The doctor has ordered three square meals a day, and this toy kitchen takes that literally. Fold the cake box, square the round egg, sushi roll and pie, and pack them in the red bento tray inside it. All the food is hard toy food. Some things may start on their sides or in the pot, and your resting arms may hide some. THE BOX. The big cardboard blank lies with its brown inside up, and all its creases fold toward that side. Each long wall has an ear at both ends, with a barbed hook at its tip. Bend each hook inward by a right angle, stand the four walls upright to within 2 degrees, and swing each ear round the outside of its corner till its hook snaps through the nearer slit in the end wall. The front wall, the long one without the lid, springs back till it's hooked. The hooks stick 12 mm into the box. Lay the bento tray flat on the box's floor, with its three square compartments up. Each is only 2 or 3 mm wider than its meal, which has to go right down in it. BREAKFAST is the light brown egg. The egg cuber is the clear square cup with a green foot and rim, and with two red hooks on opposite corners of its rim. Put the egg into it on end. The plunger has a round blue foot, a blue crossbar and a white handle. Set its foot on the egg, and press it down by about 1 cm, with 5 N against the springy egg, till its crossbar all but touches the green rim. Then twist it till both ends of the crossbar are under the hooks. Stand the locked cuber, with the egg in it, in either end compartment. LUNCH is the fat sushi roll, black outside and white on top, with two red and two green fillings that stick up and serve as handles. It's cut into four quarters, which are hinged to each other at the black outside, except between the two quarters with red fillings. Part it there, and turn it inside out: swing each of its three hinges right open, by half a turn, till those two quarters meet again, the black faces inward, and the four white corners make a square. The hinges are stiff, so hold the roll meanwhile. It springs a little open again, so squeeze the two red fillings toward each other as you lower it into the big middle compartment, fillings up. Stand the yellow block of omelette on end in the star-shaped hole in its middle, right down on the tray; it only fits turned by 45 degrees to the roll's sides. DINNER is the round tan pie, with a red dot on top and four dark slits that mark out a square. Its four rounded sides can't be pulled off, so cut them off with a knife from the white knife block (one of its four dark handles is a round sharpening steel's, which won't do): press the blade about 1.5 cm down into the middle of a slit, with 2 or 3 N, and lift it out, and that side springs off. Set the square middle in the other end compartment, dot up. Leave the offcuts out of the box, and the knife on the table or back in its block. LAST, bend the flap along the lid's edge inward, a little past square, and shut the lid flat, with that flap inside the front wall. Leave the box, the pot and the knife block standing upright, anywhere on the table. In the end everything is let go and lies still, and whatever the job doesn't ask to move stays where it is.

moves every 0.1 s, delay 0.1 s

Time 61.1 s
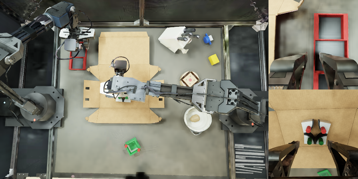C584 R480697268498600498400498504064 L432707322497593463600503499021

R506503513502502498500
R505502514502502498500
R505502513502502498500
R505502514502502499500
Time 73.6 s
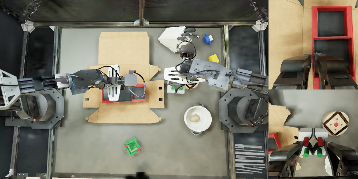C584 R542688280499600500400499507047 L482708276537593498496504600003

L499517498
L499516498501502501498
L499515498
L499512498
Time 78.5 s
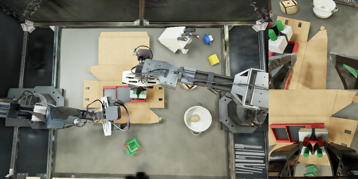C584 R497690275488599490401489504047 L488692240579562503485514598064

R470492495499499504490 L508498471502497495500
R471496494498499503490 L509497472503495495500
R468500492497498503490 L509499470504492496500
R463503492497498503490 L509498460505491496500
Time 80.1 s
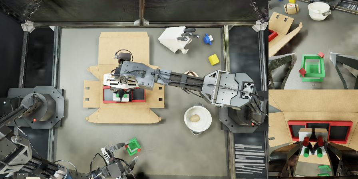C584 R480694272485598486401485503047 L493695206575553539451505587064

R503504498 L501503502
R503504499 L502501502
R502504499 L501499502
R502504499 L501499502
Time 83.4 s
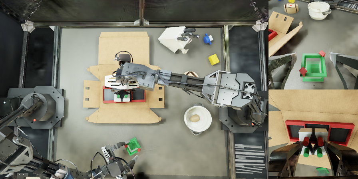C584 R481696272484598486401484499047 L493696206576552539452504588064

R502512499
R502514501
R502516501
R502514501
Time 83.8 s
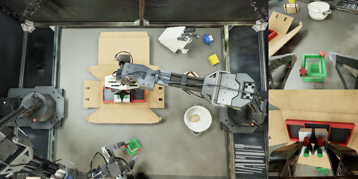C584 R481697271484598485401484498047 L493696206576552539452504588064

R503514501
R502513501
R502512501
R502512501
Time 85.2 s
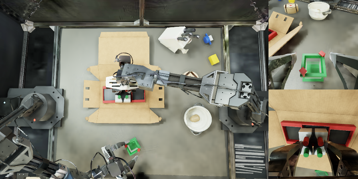C584 R482701271486598485401486498047 L493696206576552539452504588064

R503490507
R503489507
R501488505
R500488503
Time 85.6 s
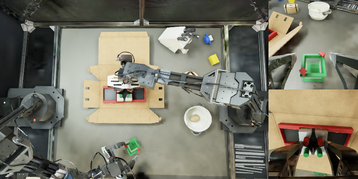C584 R483702273486598485401486499047 L493696206576552539452504588064

R500493502
R500499501501500501490
R500498501
R499499501
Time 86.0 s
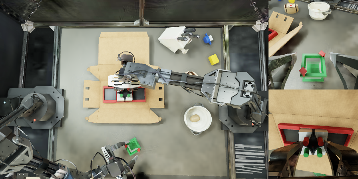C584 R483702273486598485401486498047 L493696206576552539452504588064

R496497500503500499490
R493496500506500497490
R493496500506500497490
R494497496506500496490
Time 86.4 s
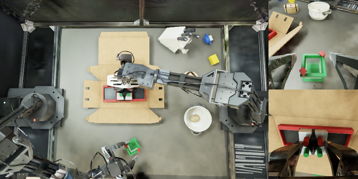C584 R483703274489599489401489498047 L493696206576552539452504588064

R494498495507500495490
R495500495507500495490
R497501494506499495490
R498502495505499495490
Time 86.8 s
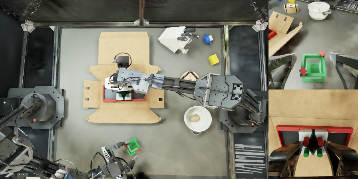C584 R482704273496600496400496498047 L493696206576552539452504588064

R499503495505500496490
R499501496503500497490
R500502497
R500501496
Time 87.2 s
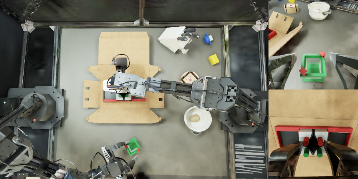C584 R482704273499600499400499497047 L493696206576552539452504588064

R499501496
R500501496
R500501497
R500501497
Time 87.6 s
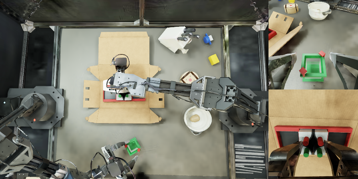C584 R482704273500600499400500497047 L493696206576552539452504588064

R499501496
R500501497
R500501497
R500500497
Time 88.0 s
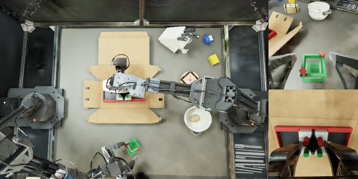C584 R482704273500600500400500498047 L493696206576552539452504588064

R500500497
R500500497
R499500497
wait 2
R500500498
hold
R500500499500500500514
R500500498500500500511
R500500500500500500508
R501499507
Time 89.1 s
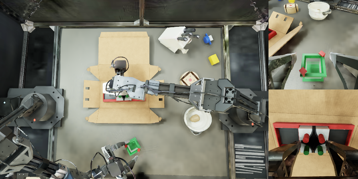C584 R481705269500600499400500496056 L493696206576552539452504588064

R501498511
R501499510
R501498507
R500499505
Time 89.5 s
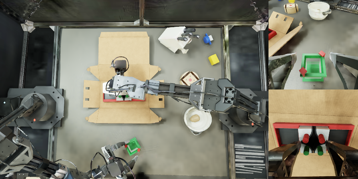C584 R482705271500600499400500497056 L493696206576552539452504588064

R500498502
hold
R499498499
R499498499
R499498499
hold
R499498499
R499498499
R499498499
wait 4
L501508500
L500514500501499500500
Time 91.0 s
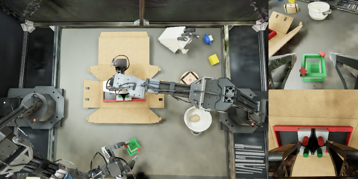C584 R482705272501600500400501498056 L493696206576552539452505588064

L500519501
L499521501
L499518501
R499498500 L499516500
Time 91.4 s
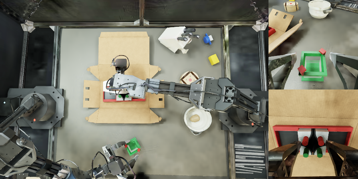C584 R482705272501600500400501498056 L493700206576551540451505587064

L499515500
L499516501
L499516501
L499516500
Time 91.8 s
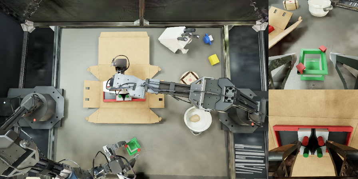C584 R482705272501600500400501498056 L493703206576551540451505587064

L499513501
L498510501
L498508501
L498508502
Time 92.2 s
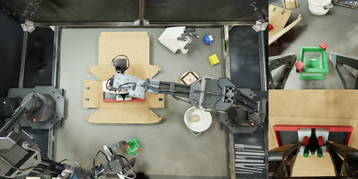C584 R482705272500600500400500498056 L493704206576551540451505587064

L499508501
L499507501
L499506501
L499503501
L499502501
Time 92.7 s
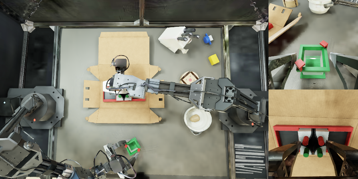C584 R482705272500600500400500498056 L493706206576552540451504587064

hold
hold
L500501500500500500478
L500500500499500500478
L500499500499500500487
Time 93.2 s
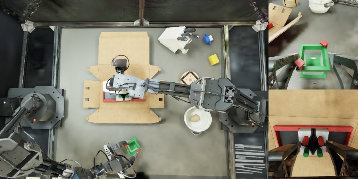C584 R482705272500600500400500498056 L493706206576552540451504587056

L500500499500500500487
L499500500500500500487
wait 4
R498485500501500502500 L500478501497501499490
R497469501501500503500 L500457501495502498490
R498463500501500503500 L498444508493508499490
R500465500 L495445516491514501490
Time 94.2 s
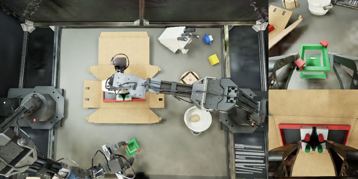C584 R481697272498600500400498498056 L492697206577554534455507589056

R505465501500501503500 L491459527492515503490
R509463501500502505500 L489471532495515504490
R511465503500503505500 L489480530497514504490
R520474507500505504500 L487487531498513503490
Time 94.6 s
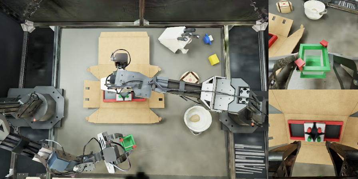C584 R482682272492600501400492498056 L488687217578561516471512595056

R529482513499507502500 L486492533498512502490
R534484517499508502500 L485495536498512502490
R537492521499510500500 L486495536499510501490
R540500521499511499500 L486496536499509500490
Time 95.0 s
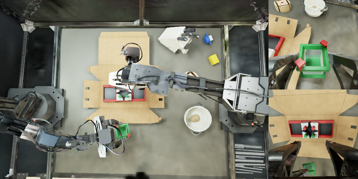C584 R493674276487599501401487506056 L482686229577564504484514598056

R541505520498510498500 L485497535499509500490
R529508514498507498500 L491497524499506500490
R529510514498508498483 L491497524499504499490
R533512515498509498483 L489498527500504498490
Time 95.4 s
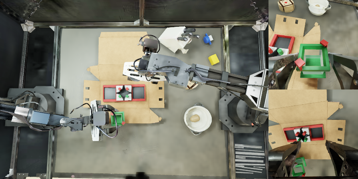C584 R504673281487599501402487516050 L477685239577564497492515599056

R540511518498511498490 L486498536500504497490
R529511515498509498500 L491499526500503498490
R529512515498509498500 L491500524500503498490
R534513515498510499500 L489501527501503497490
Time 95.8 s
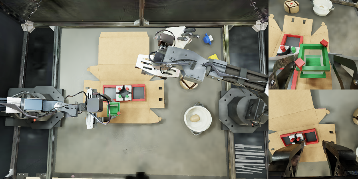C584 R514672286486599501404486525041 L473685249578562493496515599056

R540512517498512499500 L487501536500501496490
R529512515499510499500 L492499526499500497490
R529513514499510499500 L493509521497500500490
R534514513498511499500 L492518521497501503490
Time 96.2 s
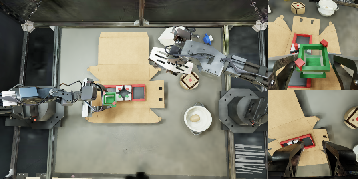C584 R524672290484599503408484536041 L469685259580560492498516599056

R540514518498514500500 L489525528496500505490
R530514514498510499500 L493519520497500503490
R530515513499510499500 L497514508
R533515513498512500500 L500511499
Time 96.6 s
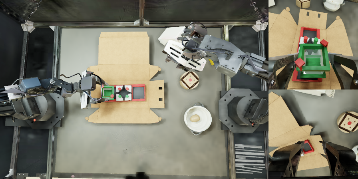C584 R535672295481598506414481547041 L466692267578562491497518598056

R539515517498515501500 L501512499
R541515519499517501500 L501512499
R541515518499517501500 L501513499
R537515515499515501500 L501510500
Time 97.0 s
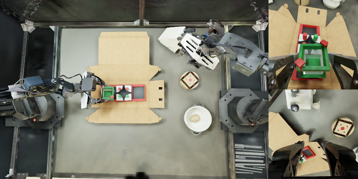C584 R548672301477597511425475561041 L465695266578562491497518598056

R537515515499516501500 L501507500
R539516516499517501500 L502504500
R533516514499515501500 L502502501
R534517514499516501500 L502503500
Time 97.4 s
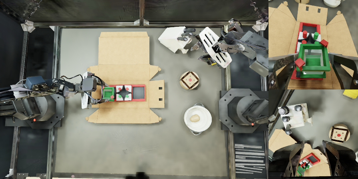C584 R560672307474595519439469573041 L465696266578562491497518598056

R537517515499517501500 L502502500
R531517513498514500500 L502502500
R532519514498515500500 L502501500
R535522514498517500500
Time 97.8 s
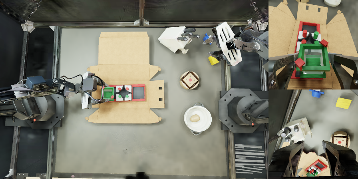C584 R570672311474593526453464581041 L465697266577562490497519598056

R531522512497515500500 L502499501
R527531510494514498500
R524543507490513497500 L501499501
R525549508488513496500 L502498502
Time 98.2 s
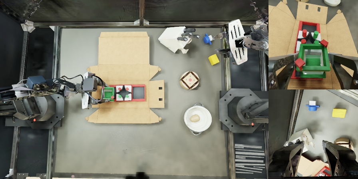C584 R579677315477593530468464588041 L465697266577563490497519598056

R522552510487512496500 L501499501
R517555511486510495500 L501498501
R512550509487507496500
R511542517490505497500
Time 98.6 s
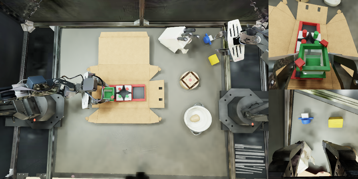C584 R585690320483596522477474594041 L465697266577562490497519598056

R510534523492503498500
R509527522494502498500
R508523519495502498500
R507521518496501498500
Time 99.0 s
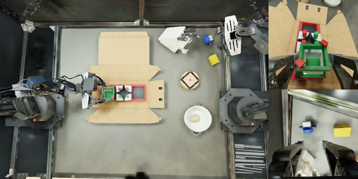C584 R587696328485597519479478595041 L466697266578562490497519598056

R506520516496501499500
R506519512496501499500
R505518509496501499500
R506518507495501499500
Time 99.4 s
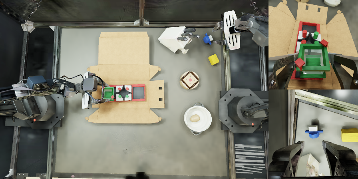C584 R587697333485597519479478595041 L466697266577562490497519598056

R506518505495501499500
R506518504495500498500
R505518504496501499500
R506518503496501499500
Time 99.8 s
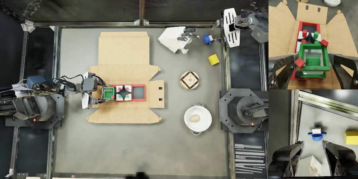C584 R588698336485597519479478595041 L466697266578562490497519598056

R506517503496501499500
R505516501496501499500
R504515499496500499500
R504515497496500499500
